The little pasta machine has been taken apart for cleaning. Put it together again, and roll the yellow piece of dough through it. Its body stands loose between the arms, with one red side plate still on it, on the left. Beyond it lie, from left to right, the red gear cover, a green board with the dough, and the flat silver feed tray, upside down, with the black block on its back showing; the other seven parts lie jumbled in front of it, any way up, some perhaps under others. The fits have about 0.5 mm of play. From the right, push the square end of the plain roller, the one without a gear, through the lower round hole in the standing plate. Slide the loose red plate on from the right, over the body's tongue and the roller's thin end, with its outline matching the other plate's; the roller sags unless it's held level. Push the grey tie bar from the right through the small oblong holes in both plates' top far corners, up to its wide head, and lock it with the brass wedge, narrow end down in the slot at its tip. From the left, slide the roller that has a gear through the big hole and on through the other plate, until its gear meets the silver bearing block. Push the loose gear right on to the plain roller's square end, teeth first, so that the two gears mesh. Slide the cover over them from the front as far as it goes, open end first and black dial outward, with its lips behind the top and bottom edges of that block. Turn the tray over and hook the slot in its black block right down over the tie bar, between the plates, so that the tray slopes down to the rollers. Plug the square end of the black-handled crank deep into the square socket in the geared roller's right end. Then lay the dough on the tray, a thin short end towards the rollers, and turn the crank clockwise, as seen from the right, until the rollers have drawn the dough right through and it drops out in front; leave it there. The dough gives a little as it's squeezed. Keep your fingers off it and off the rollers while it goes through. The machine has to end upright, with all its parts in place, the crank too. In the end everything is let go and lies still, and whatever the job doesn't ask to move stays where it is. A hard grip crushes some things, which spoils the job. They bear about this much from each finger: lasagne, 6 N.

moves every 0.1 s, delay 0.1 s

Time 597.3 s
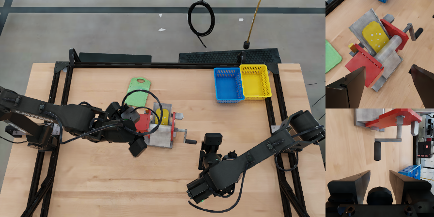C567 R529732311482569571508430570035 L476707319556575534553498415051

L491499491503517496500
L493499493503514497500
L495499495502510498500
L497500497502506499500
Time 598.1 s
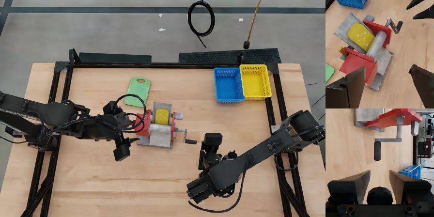C567 R529732311482569571508430570035 L472706316567571521530500405051

hold
R493501503
R480505508
R475506511
R486504507
R496501502
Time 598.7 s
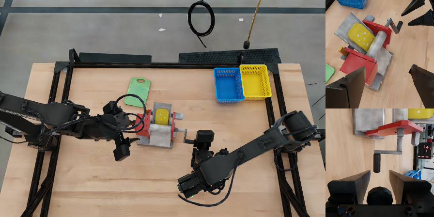C567 R522733314482569570508430571035 L472706316567571521530500405051

hold
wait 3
R498506505
R495517514
R494520518501500501500
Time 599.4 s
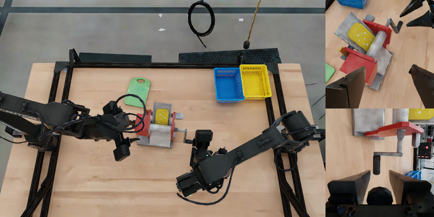C567 R522735315483569570508430571035 L472706316567571521530500405051

R497511510
R499503502
hold
hold
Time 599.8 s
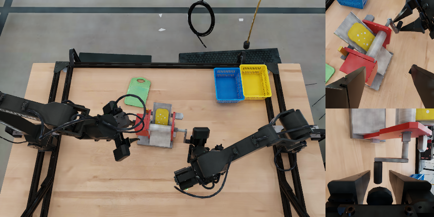C567 R520739319481568571508429570035 L472706316567571521530500405051

hold
R501500501500500499465
R500500500500500500465
R500500500500500500478
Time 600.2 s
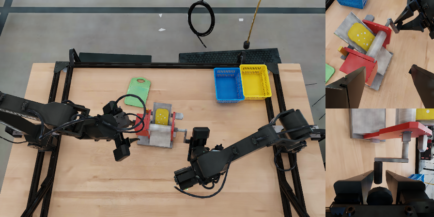C567 R520739319482568571508429570019 L472706316567571521530500405051

R500500500500500500485
R500500500500500500486
R500500500500500500486
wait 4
R500497496
R500493492
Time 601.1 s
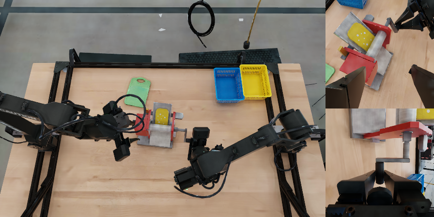C567 R520739319482568571508429570015 L472706316567571521530500405051

R499489490
R499488491
R500488494
R500488495
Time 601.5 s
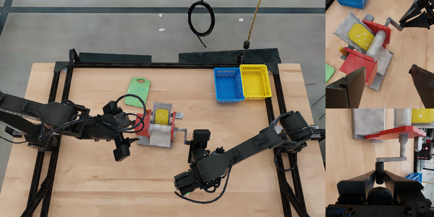C567 R520735315482568571508429570015 L472706316567571521530500405051

R500487496
R500485498
R500486500
R500486501
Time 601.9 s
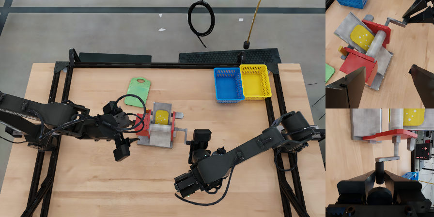C567 R520730314482568571508429570015 L472706316567571521530500405051

R500486503
R501486505
R501487507
R501488508
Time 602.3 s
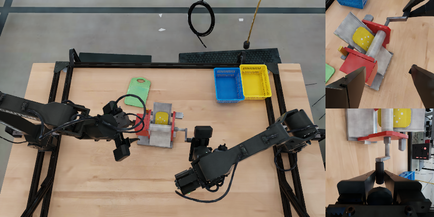C567 R520725315482568571508429570015 L472706316567571521530500405051

R502489510
R502490511
R502492512
R502494512
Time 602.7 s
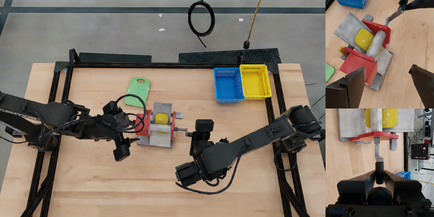C567 R521721319481568571508429570015 L472706316567571521530500405051

R502496514
R501498513
R502500514
R502501514
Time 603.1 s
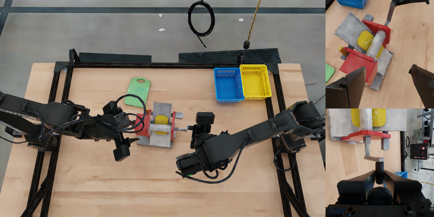C567 R521719324482568571508429570015 L472706316567571521530500405051

R502503513
R502504513
R502506512
R501507511
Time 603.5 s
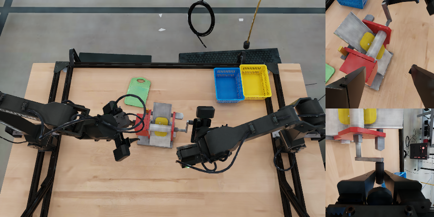C567 R522720330482568571508429570015 L472706316567571521530500405051

R501509510
R501510510
R501511508
R501512507
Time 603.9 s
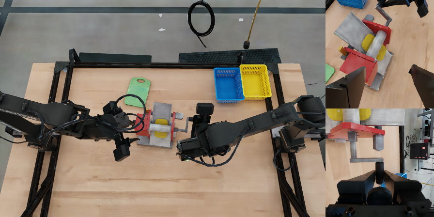C567 R522724334482568571508429570015 L472706316567571521530500405051

R501513505
R501514503
R500514501
R500514501
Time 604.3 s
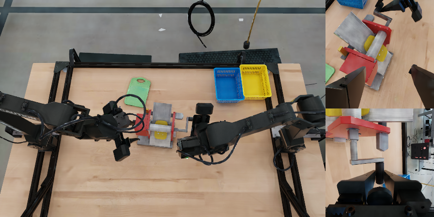C567 R523729336482568571509429570015 L472706316567571521530500405051

R500514499
R500514497
R500514495
R500513493
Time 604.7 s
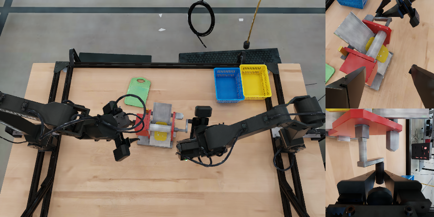C567 R522734335482568571508429570015 L472706316567571521530500405051

R499512492
R499510491
R499506494
R499504494
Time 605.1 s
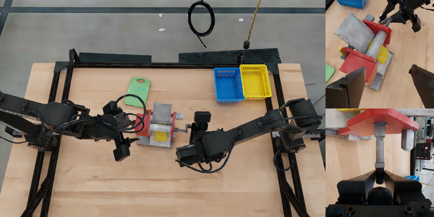C567 R522738332482568571508429570015 L472706316567571521530500405051

R499505493
R499505492
R499503493
R499502492
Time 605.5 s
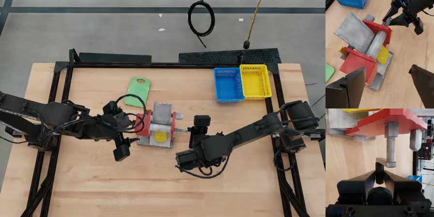C567 R522740330482568571508429570016 L472706316567571521530500405051

R499501493
R499501494
R499501494
R499501495
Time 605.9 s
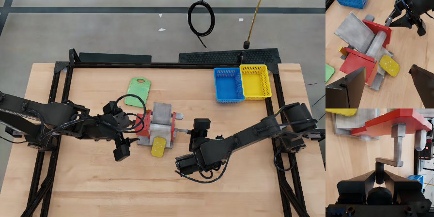C567 R522741327482568571508429570016 L472706316567571521530500405051

R499500495
R499500495
R499500495
R499500496
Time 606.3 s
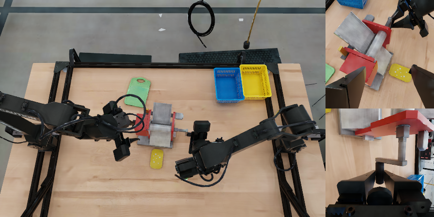C567 R522741325482568571508429570016 L472706316567571521530500405051

R499499497
R499499498
R499499497
R499499497
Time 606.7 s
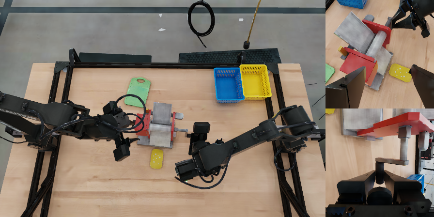C567 R521741324482568571508429570016 L472706316567571521530500405051

R499499497
R499499496
R499499496
R499498497
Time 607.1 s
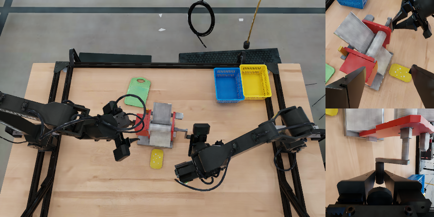C567 R521741323482568571508429570016 L472706316567571521530500405051

R499499497
R499499497
R499499498
hold
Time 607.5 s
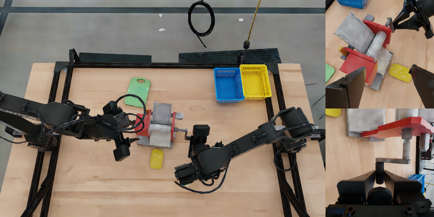C567 R521741321482568571508429570016 L472706316567571521530500405051

hold
hold
L503496501499500500486
L507492501500500499486
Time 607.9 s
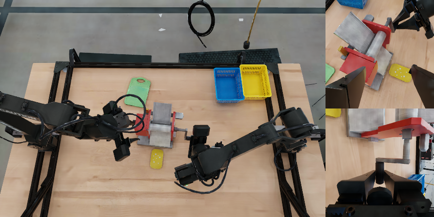C567 R521741321482568571508429570016 L472706316567571521530500405049

L505494501500500499491
L502499500
L500500500
hold
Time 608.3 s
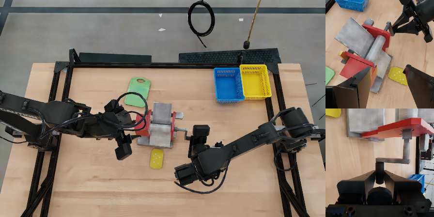C567 R521741321482568571508429570016 L474704316568570521530500405038

L502501500502500501500
L509504502507502502500
L517508504513505503500
L523513505518508504500
L527518506523509506500
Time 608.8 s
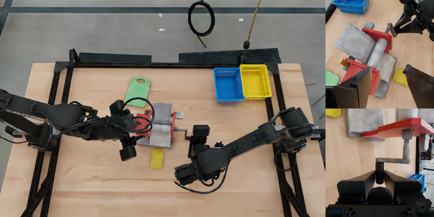C567 R521741321482568571508429570016 L478707317566570527525512404038

L529521507526510508500
L529523507527510510500
L527523506526510510500
L524523505524509510500
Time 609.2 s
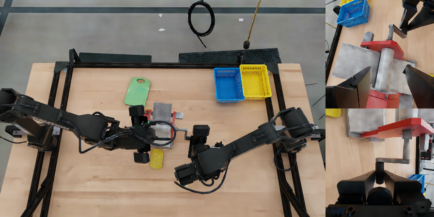C567 R521741321482568571508429570016 L489715320563566541508547412038

L520522505521507509500
L514517504516505507500
L508511502510503504500
L503504500504502502500
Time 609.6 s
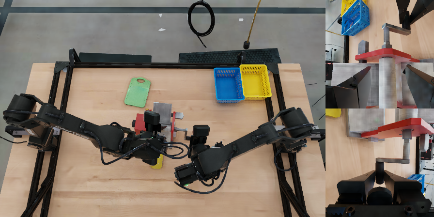C567 R521741321482568571508429570016 L496723321560561551493568427038

hold
hold
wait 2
L494505506
L483516517
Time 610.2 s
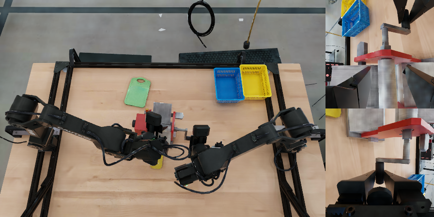C567 R521741321482568571508429570016 L496724322560561552491569429038

L478521521
L487512512
L497502502
hold
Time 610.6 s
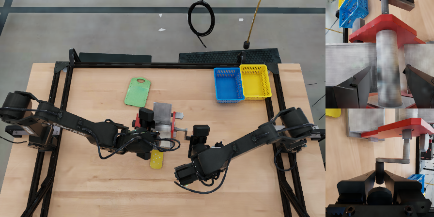C567 R521741321482568571508429570016 L490729328560561552491569429038

hold
hold
L500501500500499500462
L500500500500499500462
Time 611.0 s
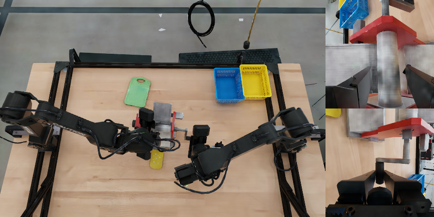C567 R521741321482568571508429570016 L490729327560561552491569429031

L500501499500500500475
L500500500500500500476
L499501500500500500476
hold
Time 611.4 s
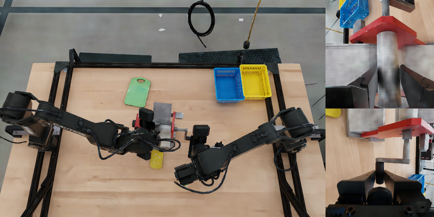C567 R521741321482568571508429570016 L490729327560561552492569428025

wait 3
L501500500
R499500500
R498500501 L501500500
R498500500 L502500500
L502499500
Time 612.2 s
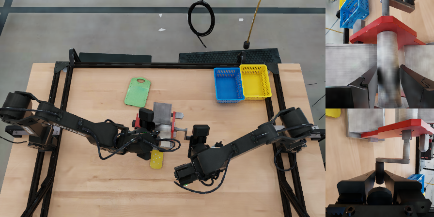C567 R521741322482568571508429570016 L491729327560561552492569428025

hold
hold
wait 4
R500500500500500500527 L500500499500500500516
R500500500500500500527 L501500499500500500516
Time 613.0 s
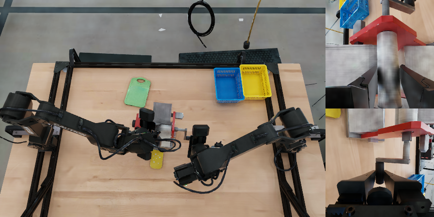C567 R520741322482568571508429570017 L491729327560561552492569429025

R500500500500500500522 L500500500500500500514
R500501500500500500505
hold
hold
